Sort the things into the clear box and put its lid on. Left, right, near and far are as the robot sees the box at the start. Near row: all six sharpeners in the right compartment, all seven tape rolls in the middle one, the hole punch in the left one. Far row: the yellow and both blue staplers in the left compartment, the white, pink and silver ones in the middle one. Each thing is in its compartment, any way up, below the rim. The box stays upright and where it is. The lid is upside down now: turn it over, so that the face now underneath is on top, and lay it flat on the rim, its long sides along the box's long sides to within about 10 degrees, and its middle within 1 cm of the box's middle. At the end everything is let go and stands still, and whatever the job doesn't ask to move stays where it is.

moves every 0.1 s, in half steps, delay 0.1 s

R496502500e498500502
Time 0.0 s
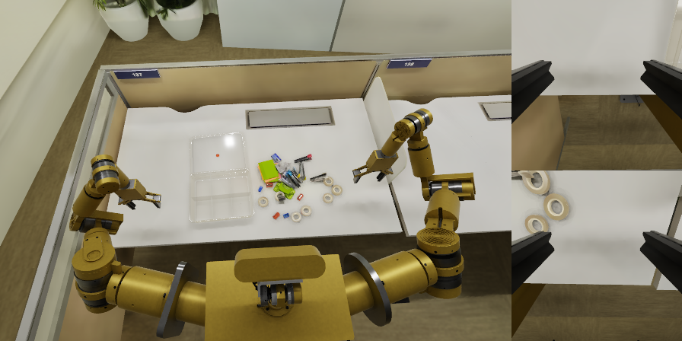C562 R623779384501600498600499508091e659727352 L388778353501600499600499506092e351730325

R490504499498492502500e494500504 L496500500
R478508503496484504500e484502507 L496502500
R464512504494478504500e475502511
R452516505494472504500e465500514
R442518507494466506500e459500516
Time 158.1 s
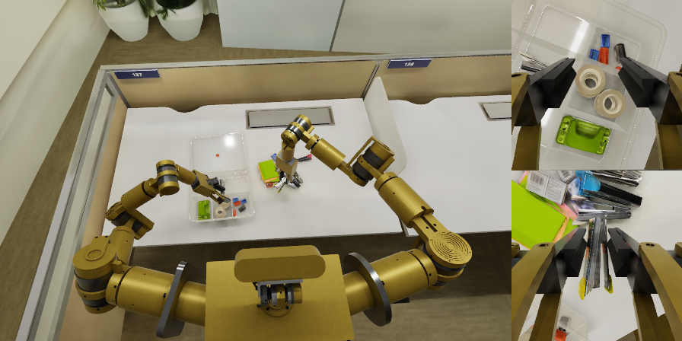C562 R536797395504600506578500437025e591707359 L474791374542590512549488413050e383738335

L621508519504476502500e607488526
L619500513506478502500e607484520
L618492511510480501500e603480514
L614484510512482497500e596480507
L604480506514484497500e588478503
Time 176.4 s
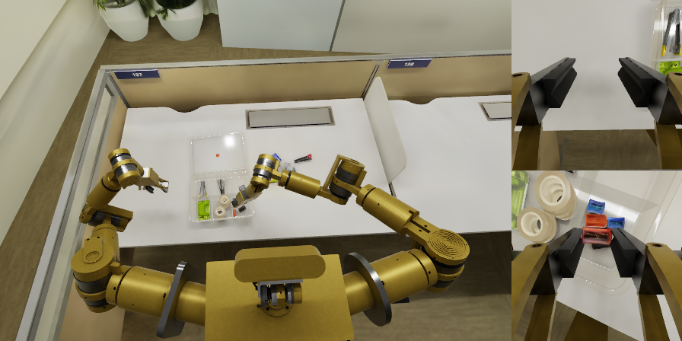C562 R484800367478596518589512545031e572715344 L396779374499599513600500505049e359730331

R498526498
R498528500
R498524498
R498514498500500498514
R500504498500500500510
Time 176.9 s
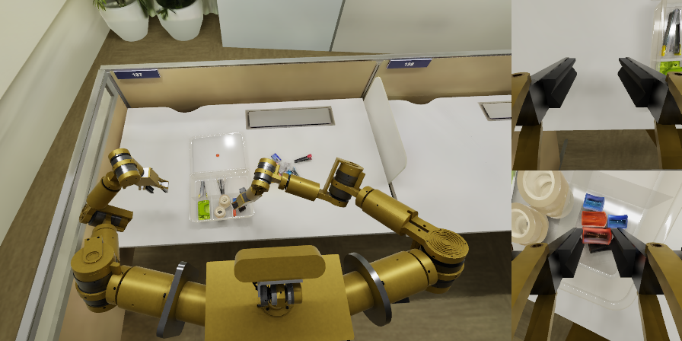C562 R484806367477596518588513545031e573718343 L396779374499599513600500505049e359730331

R498500498500500500508
hold
hold
hold
hold
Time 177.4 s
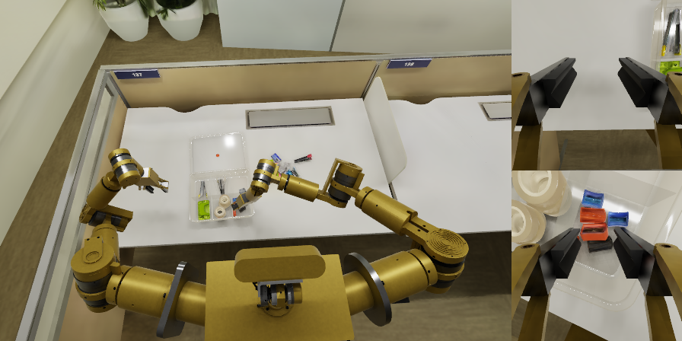C562 R484806367478596518589512545039e572717343 L396779374499599513600500505049e359730331

R500472500
R500444500
R498434504500500502493
R498434504500500502493
R500462506502500500495
R498488504
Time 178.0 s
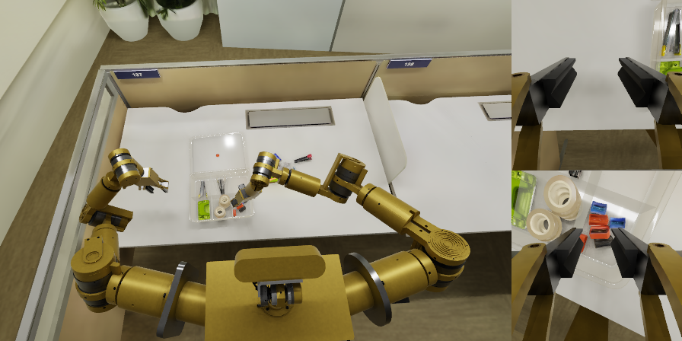C562 R483792367477596518588512546033e572713345 L396779374499599513600500505049e359730331

hold
hold
R506502506498504500500e502500502
R517504521496514502500e510500509
R532508542496528502500e519500515
R548512565494538502500e525500521
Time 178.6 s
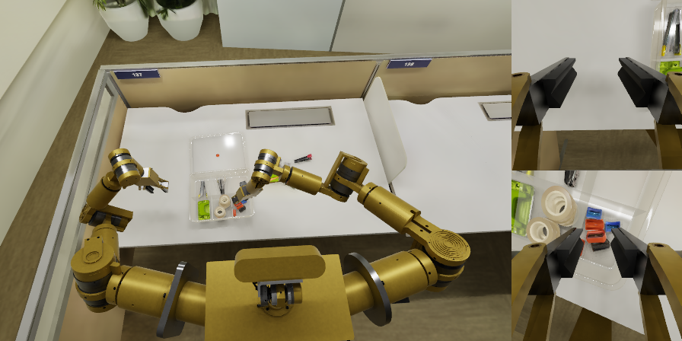C562 R487794371478596518593514535033e575712347 L396779374499599513600500505049e359730331

R562514576492548502500e535500526
R579516591490558503500e542498530
R589514597490562505500e550498533
R602514604490568503500e554496533
R610512604492572506500e556496531
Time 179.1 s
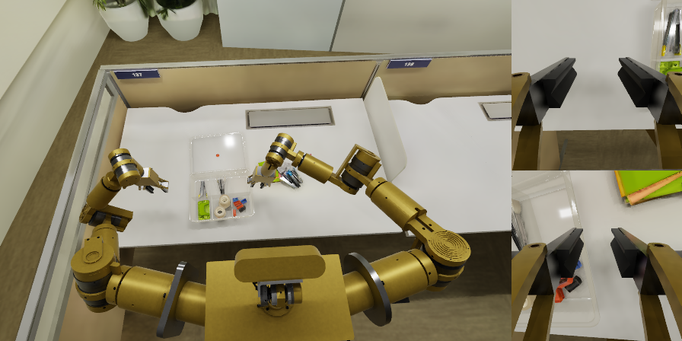C562 R505797391485597519597518486033e584712354 L396779374499599513600500505049e359730331

R614508601492574508500e562496532
R621508597492574506500e561492527
R619504591494572506500e559490525
R612502580496566508500e559492521
R604500570496560508500e555494517
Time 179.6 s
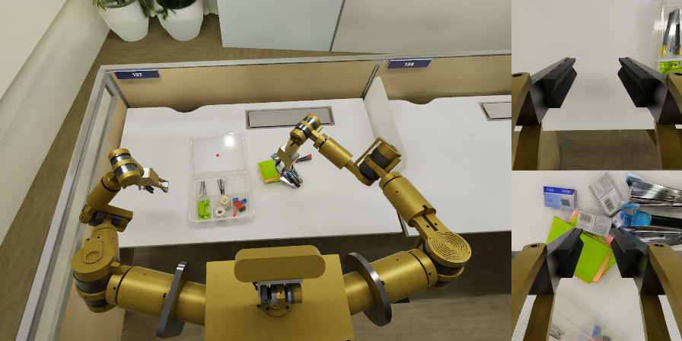C562 R537799417492598520559521422033e600710361 L396779374499599513600500505049e359730331

R595498557496552506500e545492513
R578498544498544504500e537492510
R558498533500532504500e528494508
R535496520500516502500e518498503
R516500509e504498500
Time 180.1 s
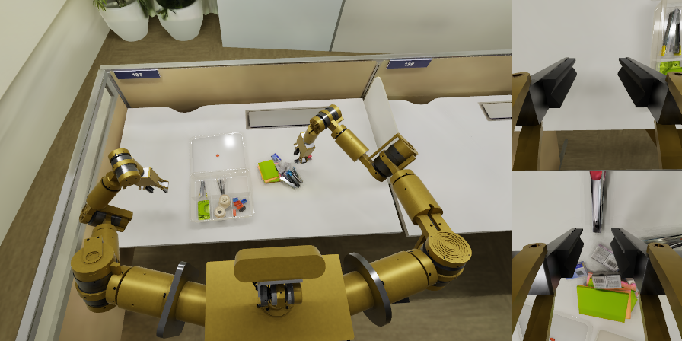C562 R555799428495598520527521406033e610709364 L396779374499599513600500505049e359730331

hold
hold
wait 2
R506510502500502500500
R512520505500504500500
R514524505
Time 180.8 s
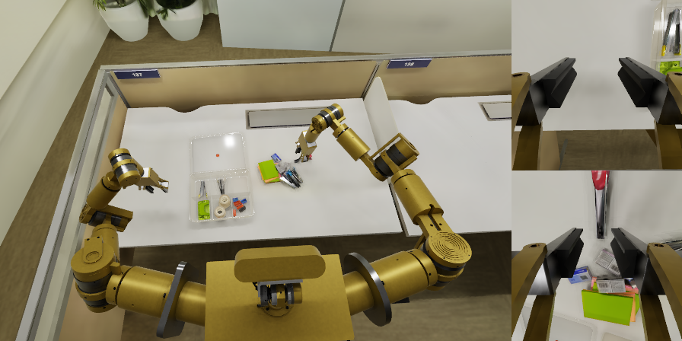C562 R555800429494598521525522406033e610709364 L396779374499599513600500505049e359730331

R508516502498502500500
R506518502498504500500
R504524504
R504528502500504500500
R504518500
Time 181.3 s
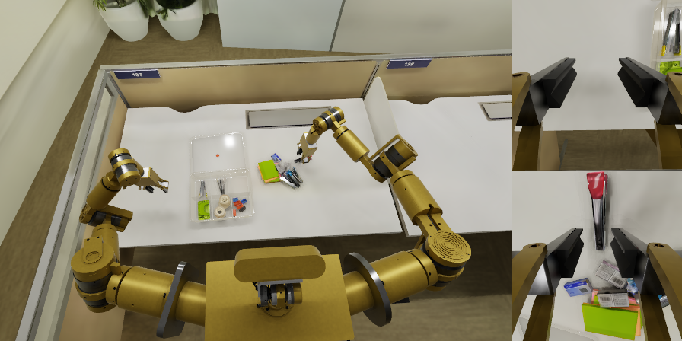C562 R558806431495598521522521405033e610711364 L396779374499599513600500505049e359730331

R500518500
R500524502
R500528500
R500518498
R498506498
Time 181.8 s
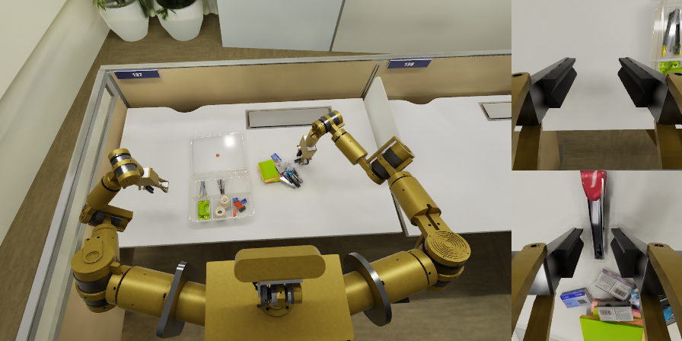C562 R558811431496598520521521405033e609713363 L396779374499599513600500505049e359730331

hold
R500500500500500500468
R500500498500500500468
R500502498500500500480
R500500500500500500488
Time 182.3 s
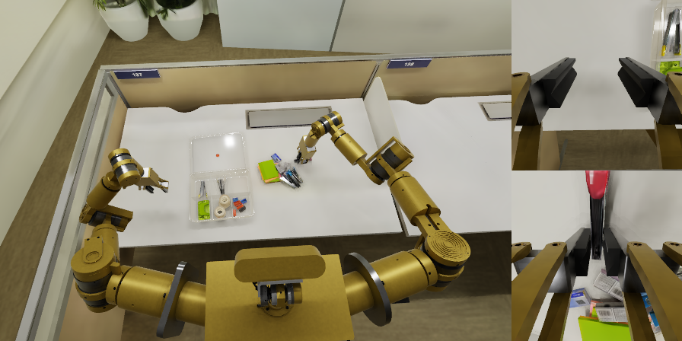C562 R558811431495598520522521405013e609713363 L396779374499599513600500505049e359730331

R500500500500500500488
R500500500500500500488
R500474500
R500446500
R500436504
R502436506
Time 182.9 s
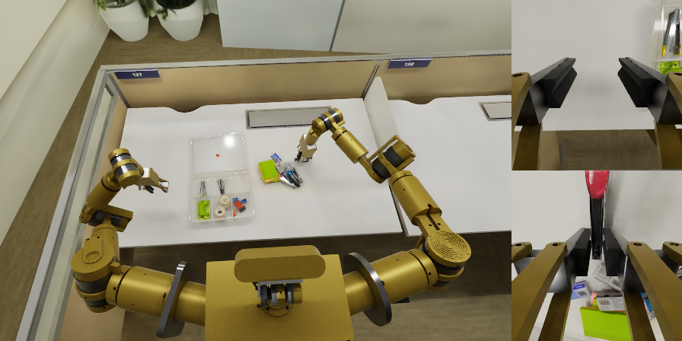C562 R557803431496598520522520405013e609710364 L396779374499599513600500505049e359730331

R500436504
R500434504
R500462504
R500488504
hold
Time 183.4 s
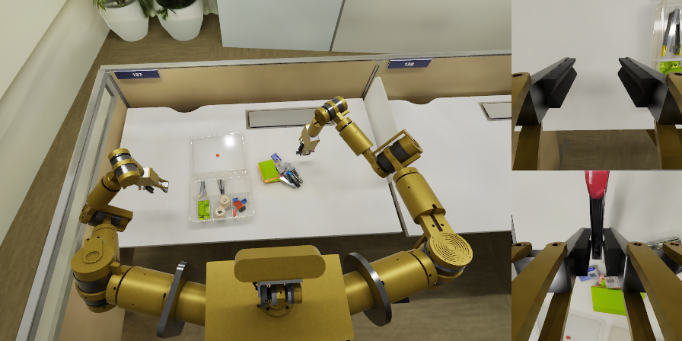C562 R558791431496598521522521405013e611705365 L396779374499599513600500505049e359730331

hold
R490502499500496502490e502504500
R462508492502480506490e506516498
R427512478505462512490e512530495
R400514462509448517490e518542493
R383514443513438519490e519552489
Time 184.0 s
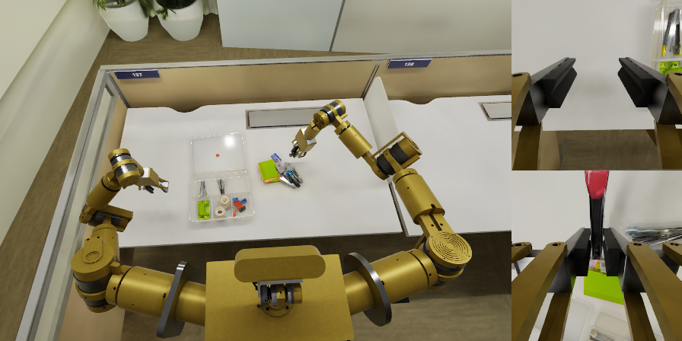C562 R543792427481596522544528415013e612710364 L396779374499599513600500505049e359730331

R370508421515432523490e521558485
R369500400515428525490e523560483
R378490387517430527490e523558479
R389480380518434529490e525556477
R411474379518444527490e523550477
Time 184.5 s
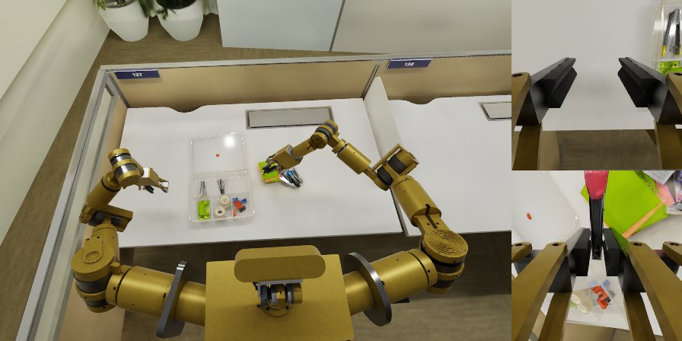C562 R508789400446584512577554466013e618723360 L396779374499599513600500505049e359730331

R432472392517454523490e519542481
R453476415511466517490e513530485
R475486448505482510490e509518490
R491496481502494504490e506508496
R500502496
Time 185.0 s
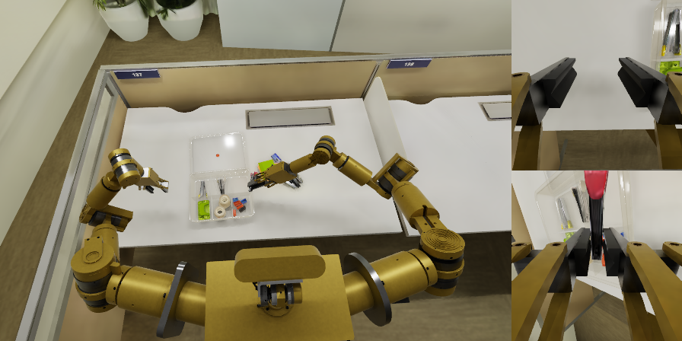C562 R496784382433574504574567491013e621731356 L396779374499599513600500505049e359730331

hold
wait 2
L516504503498502496500e504500504
L556514507493508488500e516502509
L606524510489514477500e527504518
L652526513486518467500e541506522
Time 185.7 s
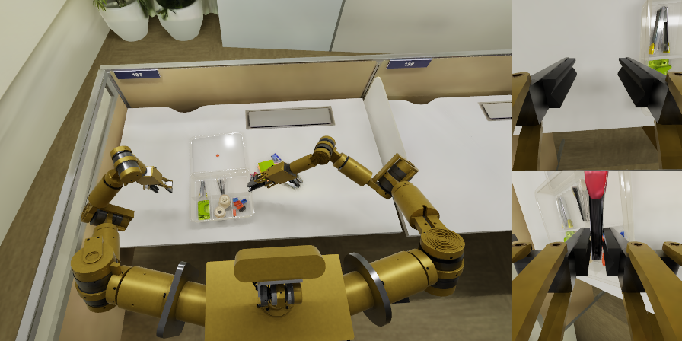C562 R496784382433574504574567491013e621731356 L404781375507599510600493501049e361731332

L684522512484518459500e551506527
L705512516485516451500e557506527
L711500516485514449500e563504528
L705488522487508451500e567500528
L689480531489502455500e565498524
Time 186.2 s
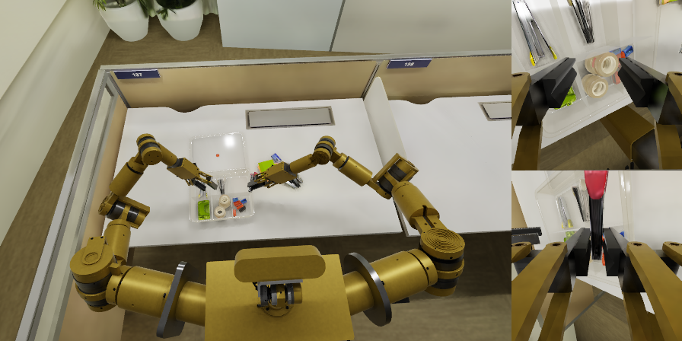C562 R496784382433574504574567491013e621731356 L462783381553585492584447490049e376732339

L662478535492498461500e559496519
L632478536494494468500e551498515
L592482529495494478500e537498510
L553490519497496488500e524498505
L520496507e508500502
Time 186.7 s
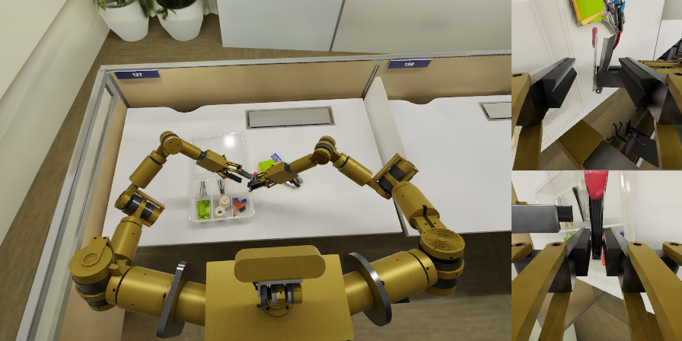C562 R496784382433574504574567491013e621731356 L492779389573568491568427496049e387731342

L504500500
hold
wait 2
R492492502
R482484503
R480480501
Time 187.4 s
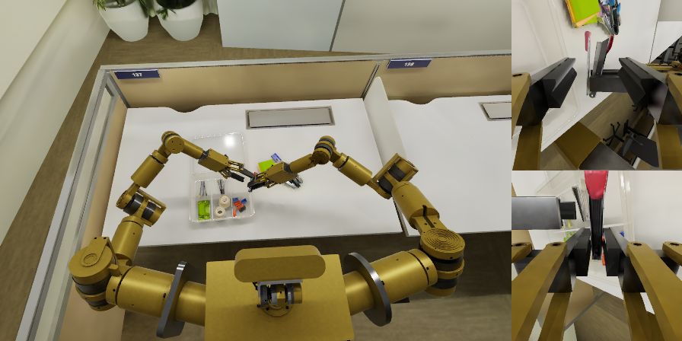C562 R495783381433574503574567491013e620730357 L493778389574567491567426496049e388731343

R478478501
R478478503
R478480501
R488488499
R496496500
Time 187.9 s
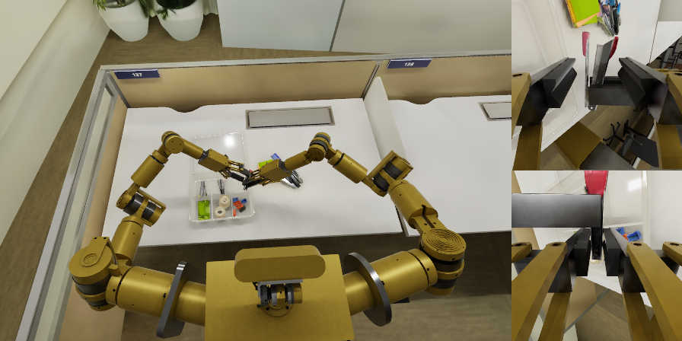C562 R490778382433574503574567492013e616728358 L493778389574567491567426496049e388731343

L500500500500500500460
L500500500500500500460
L500500500500500500463
L500500500500500500475
L500500500500500500475
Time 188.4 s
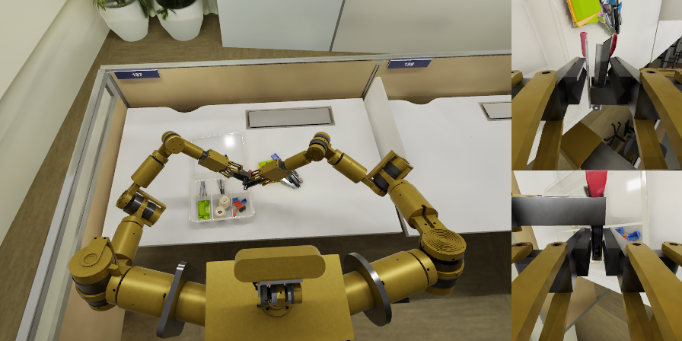C562 R491779382433574503574567492012e615728358 L493779389573567491567426496026e388731343

L500500500500500500475
R500500500502498500519
R500500500502498500519
R500500500500500500516
hold
hold
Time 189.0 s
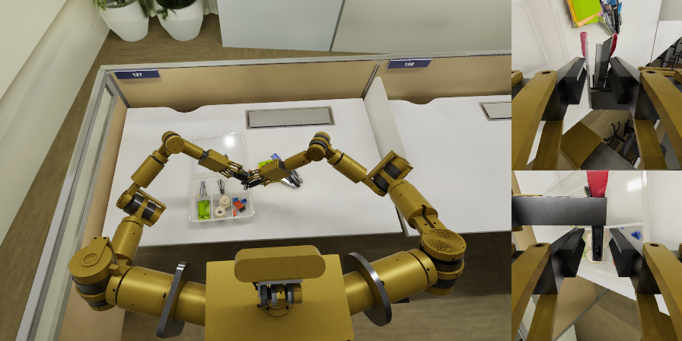C562 R491779382433574503574567492029e616728358 L493779389573567491567426496026e388731343

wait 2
R508490498
R516482499
R518480501
R518482503
R514486503
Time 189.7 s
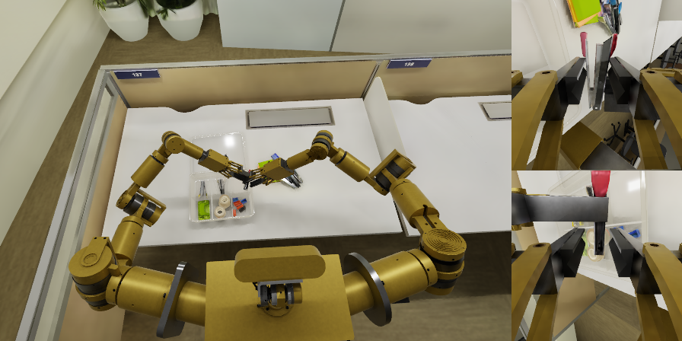C562 R493775382433574503574567493029e618726359 L493779389573567491567426496026e388730343

R524452501 L500478500
R534418498 L500456500
R522442505 L500470502
R506482508 L500490502
hold
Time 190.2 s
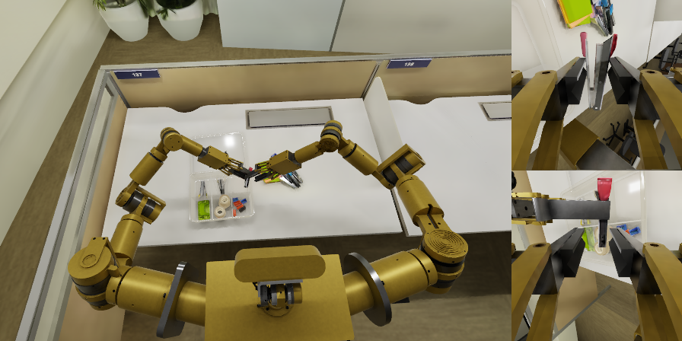C562 R498762382432574504573568493029e621721362 L494773389574567491567426496026e390728345

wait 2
L492522496499500510490e510496503
L468572492496500536490e537482514
L428610496494500566490e571460526
L391600512499494586490e592444529
L370556535509488589490e595440523
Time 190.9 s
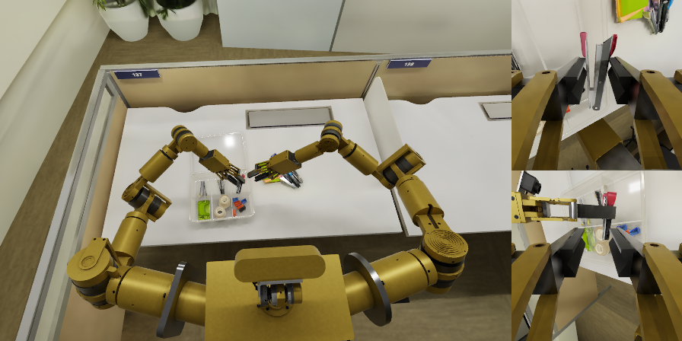C562 R498762382432574504573568493029e621721362 L480791389545589489589455500025e397724347

L375510545516488575490e581448515
L422486536513490547490e552466507
L477490515507496516490e520486501
L498496502
hold
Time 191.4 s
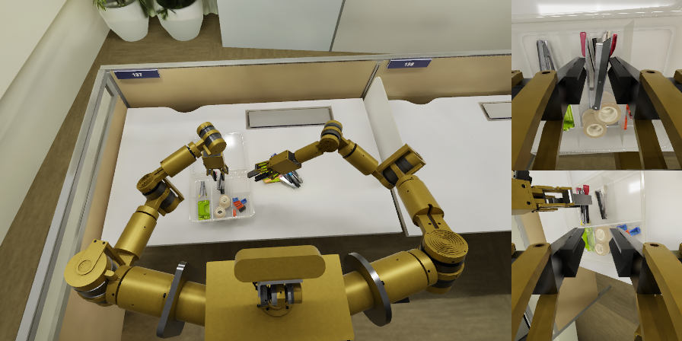C562 R498762382432574504573568493029e621721362 L459794396500600499600500506025e412714350

hold
hold
R504506504502498498500e500500500
R517524515509494490500e496496502
R534544530515488481500e488490503
R552558541520482471500e482486505
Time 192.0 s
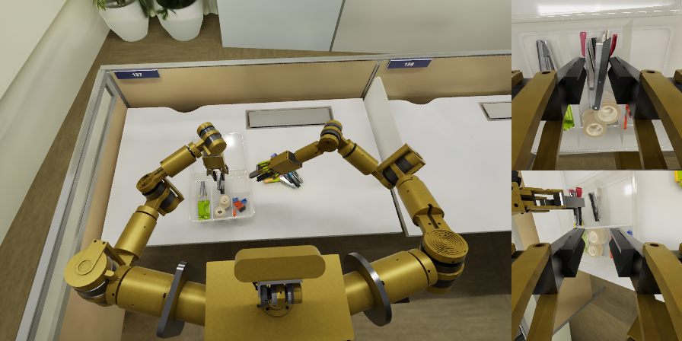C562 R502768385438578505579562501029e620720362 L459794396500600499600500506025e412714350

R568566546522476465500e478482505
R581566547522472461500e478480505
R596564545518470457500e476478505
R600556540514468457500e474476505
R600544532508470458500e476476505
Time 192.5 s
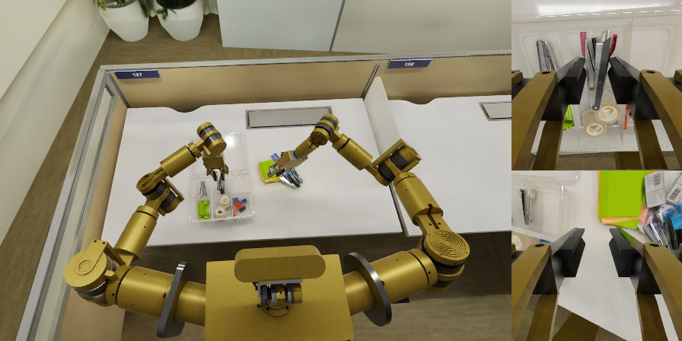C562 R527787398470595509590525535029e615715363 L459794396500600499600500506025e412714350

R597532526504472462500e478478503
R581520517502476470500e482482503
R564512510499482476500e486488501
R538504506501490486500e490492501
R510500501e498496500
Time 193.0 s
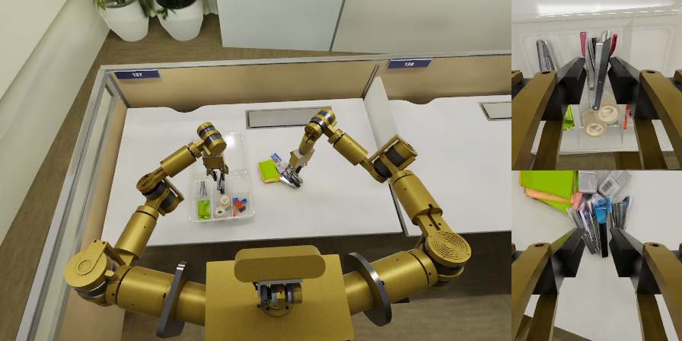C562 R547793402495600507585501553029e610711364 L459794396500600499600500506025e412714350

hold
hold
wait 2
R498504506 L502508500
R495510510500496500500 L502516500500496500490
R495514510 L502520496
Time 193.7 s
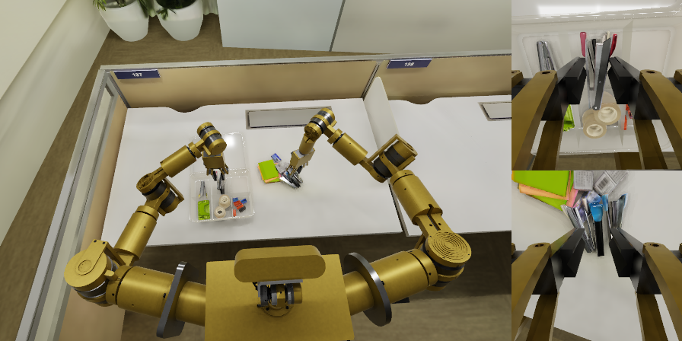C562 R547794403495600507584500554029e610711364 L459794397500600500600500508025e412714350

R495512510498496500500 L502520496498496500490
R496514508 L500518498
R496514506500496500500 L500518498500496500490
R494514506 L502520498500494500490
R496514508500496500500 L500520498
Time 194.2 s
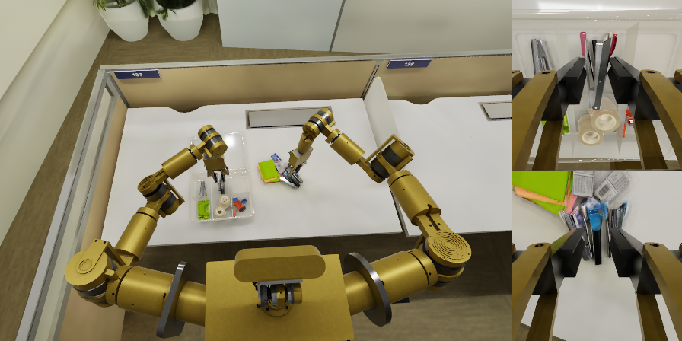C562 R546797406495600507582500557029e607711363 L459799396501600500599499512025e412717349

R498516504 L500518498500496500490
R498518502500498500500 L500520498
R498518502498496500500 L500520498500498500490
R498516500498496500500 L500518498500496500490
R500516500 L500518496
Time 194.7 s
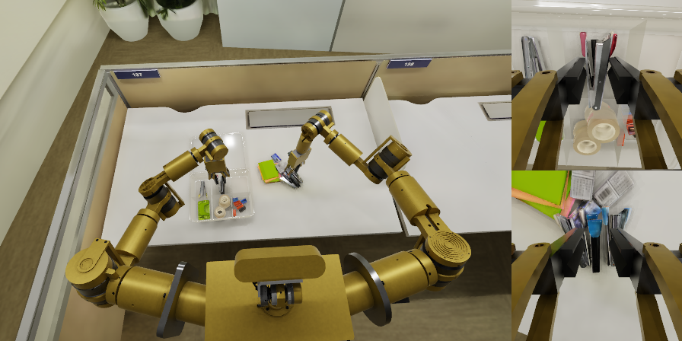C562 R545801407495600507580500560029e606712363 L459804396501600500599499515025e412719348

R500516500 L498518496
R500516498 L500516498
R500514498 L500516498
R500512500 L500514498
R500508500 L500508498
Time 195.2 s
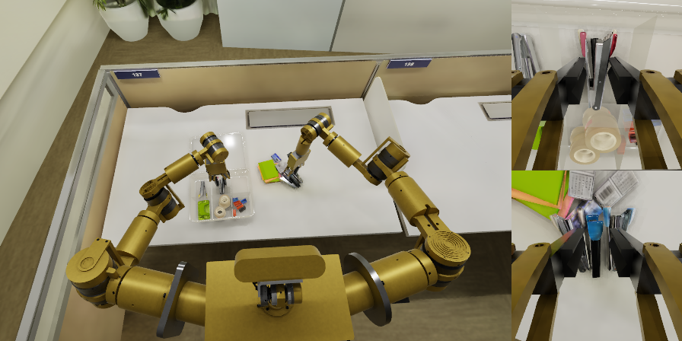C562 R545805407495600507580500560029e606713362 L459808396501600500599499516025e412721348

hold
hold
R500500498500500500471 L500500500500500500521
R498500498500500500471 L500500500500500500521
R500502500500500500483 L500500500498500500517
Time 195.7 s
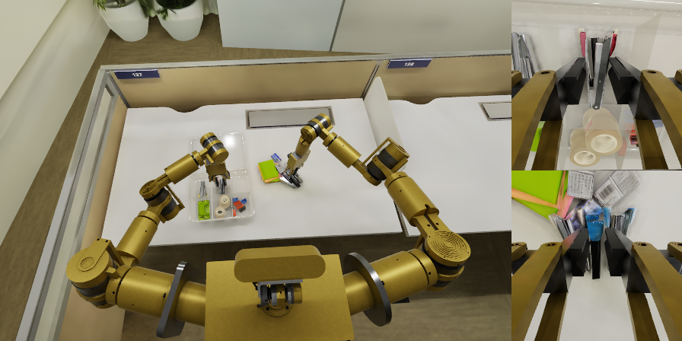C562 R545805407495600507580500560014e605713362 L459808396501600500599499516042e412721348

R500500500500500500487
R500500500500500500487
R500500500500500500487
hold
R500492500 L500492500
R500484500 L500484500
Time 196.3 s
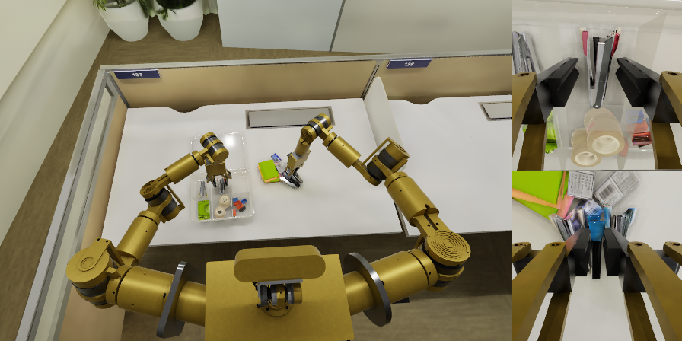C562 R545805407495600507580500560014e605713362 L459809395500600499599500516044e413721348

R500480502 L500482500
R500480502 L500480502
R500480502 L500482502
R500484502 L500486500
R500492502 L500492500
